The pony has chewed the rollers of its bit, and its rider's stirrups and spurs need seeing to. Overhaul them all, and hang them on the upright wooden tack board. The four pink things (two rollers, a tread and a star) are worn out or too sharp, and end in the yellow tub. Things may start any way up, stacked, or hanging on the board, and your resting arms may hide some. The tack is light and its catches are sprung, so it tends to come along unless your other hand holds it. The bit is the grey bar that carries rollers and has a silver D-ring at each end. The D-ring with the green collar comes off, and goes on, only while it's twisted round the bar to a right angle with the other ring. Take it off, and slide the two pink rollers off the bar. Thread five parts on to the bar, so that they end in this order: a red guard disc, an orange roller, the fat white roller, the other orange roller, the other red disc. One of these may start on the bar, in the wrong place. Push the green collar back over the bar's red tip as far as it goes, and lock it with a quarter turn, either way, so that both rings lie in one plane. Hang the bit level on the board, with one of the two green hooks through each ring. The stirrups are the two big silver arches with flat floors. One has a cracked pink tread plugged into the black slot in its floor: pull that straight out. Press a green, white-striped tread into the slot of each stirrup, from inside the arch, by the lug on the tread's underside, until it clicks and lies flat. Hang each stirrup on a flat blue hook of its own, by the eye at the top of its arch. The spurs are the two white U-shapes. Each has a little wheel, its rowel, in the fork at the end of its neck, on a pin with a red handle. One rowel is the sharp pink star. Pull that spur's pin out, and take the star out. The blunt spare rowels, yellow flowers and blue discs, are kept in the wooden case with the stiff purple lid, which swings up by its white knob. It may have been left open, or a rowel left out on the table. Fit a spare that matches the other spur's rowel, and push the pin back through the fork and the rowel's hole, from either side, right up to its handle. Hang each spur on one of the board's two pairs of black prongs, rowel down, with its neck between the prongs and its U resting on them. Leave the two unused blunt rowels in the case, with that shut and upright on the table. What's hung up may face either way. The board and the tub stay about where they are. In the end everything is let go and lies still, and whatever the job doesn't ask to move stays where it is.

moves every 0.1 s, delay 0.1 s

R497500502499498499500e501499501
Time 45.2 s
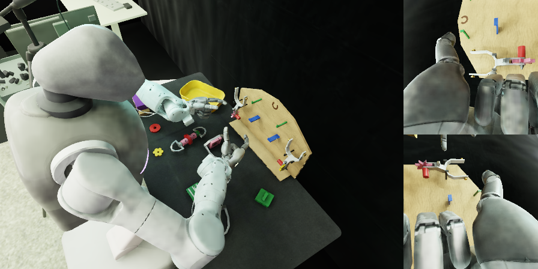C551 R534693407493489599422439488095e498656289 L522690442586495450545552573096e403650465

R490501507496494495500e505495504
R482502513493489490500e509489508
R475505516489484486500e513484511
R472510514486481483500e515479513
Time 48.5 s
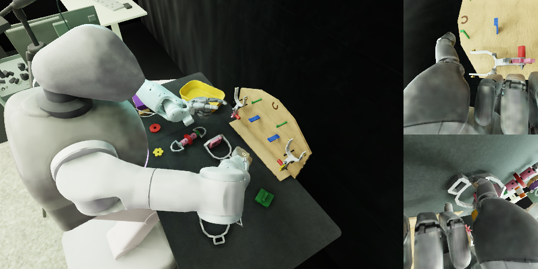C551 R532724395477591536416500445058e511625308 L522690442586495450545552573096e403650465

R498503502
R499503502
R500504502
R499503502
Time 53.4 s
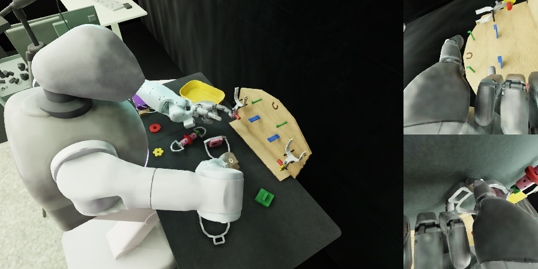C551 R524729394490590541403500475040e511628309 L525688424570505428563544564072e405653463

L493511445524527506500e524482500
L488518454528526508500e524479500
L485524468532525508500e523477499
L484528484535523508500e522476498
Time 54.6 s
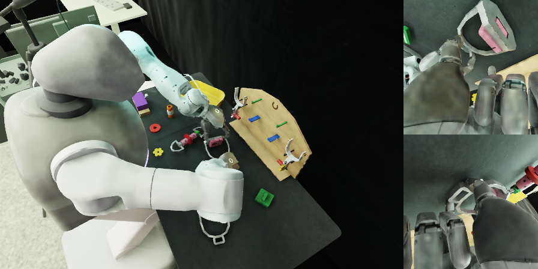C551 R524729394490590541403500475040e511628309 L516708416500600496596502527072e429625460

L501498505504500500500e501497499
hold
hold
hold
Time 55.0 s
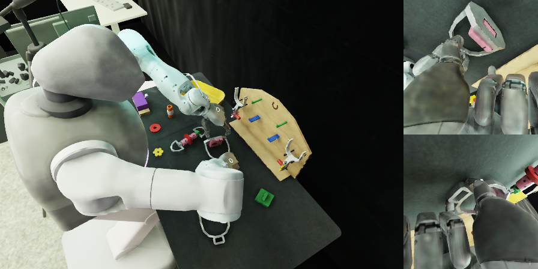C551 R524729394490590541403500475040e511628309 L517707419500600503596499527072e430624459

hold
L500505500
L499509500
L500507499
L500506499
L500507499
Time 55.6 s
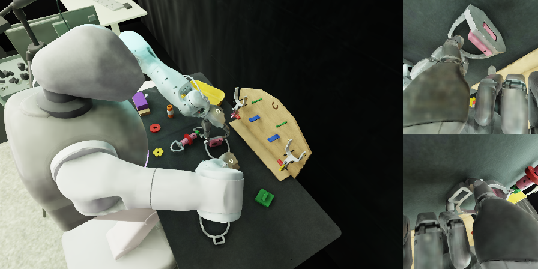C551 R524729394490590541403500475040e511628309 L517710419500600503596500527072e430625459

L500507500500501501500
L500504500
L500504499
L500505499
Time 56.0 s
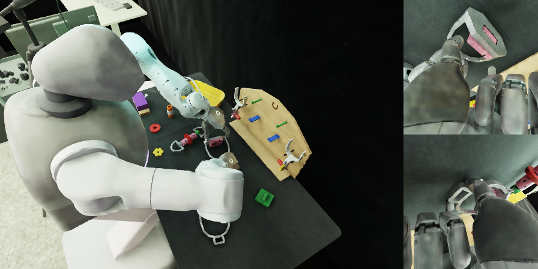C551 R524729394490590541403500475040e511628309 L517713419499600503596501526072e431626458

L500505500
L500505500
L500504499
L501502499
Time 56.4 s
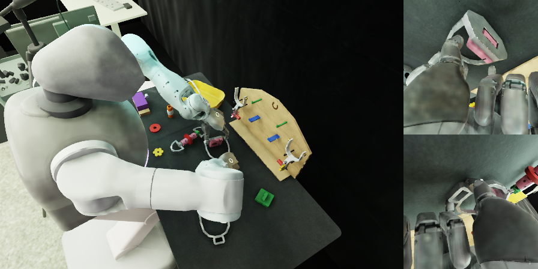C551 R524729394490590541403500475040e511628309 L516715419498600503596501526072e431627458

L501502500
L500503500e503496498
L500503500e503496498
L501502500
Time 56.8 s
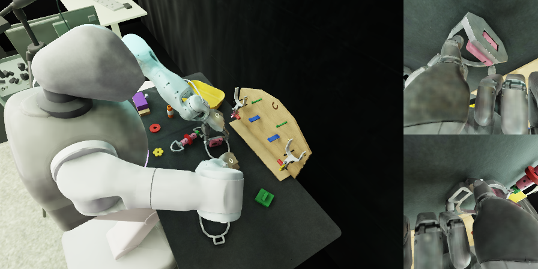C551 R524729394490590541403500475040e511628309 L516716419498600503596501526072e432627457

L501503499
L500503499
L500503500
L500504500
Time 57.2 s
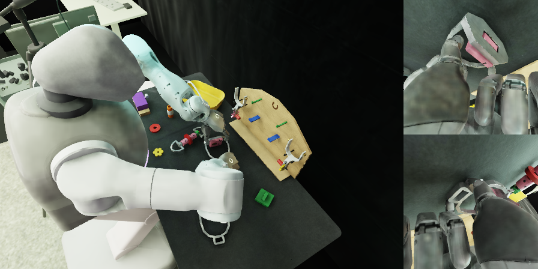C551 R524729394490590541403500475040e511628309 L516718419498600503596501526072e432628456

L500504499
L501503499
L501501500500500500460
L500500500500500500460
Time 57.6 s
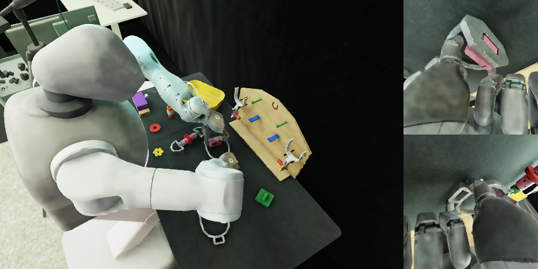C551 R524729394490590541403500475040e511628309 L516719419498600503596501526065e433628456

L500500500500500500460
L500500500500500500460
L500500500500500500460
hold
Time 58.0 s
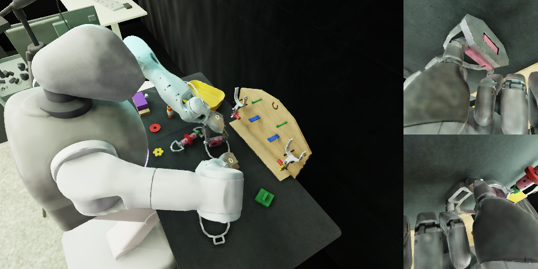C551 R524729394490590541403500475040e511628309 L516719419498600503596501526058e433628456

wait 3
L501500498
L501500496
L501500495
L501500494
L501499493
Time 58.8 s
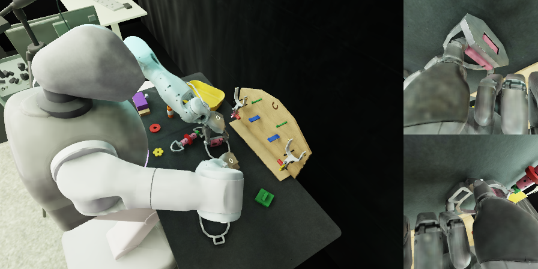C551 R524729393490591541403500475040e511628309 L517719419498600504596501527058e433629455

L501499493
L501500494
L502500495
L502500496
